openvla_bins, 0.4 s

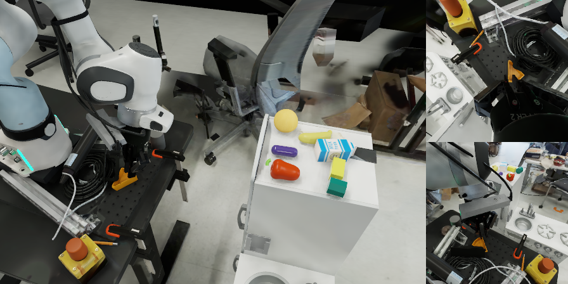R -225 79 884, -24 80 54, -58 -57 58, 20. Camera 744, 0 -70 -72

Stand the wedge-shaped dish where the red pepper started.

126 136 135 128 128 128 57
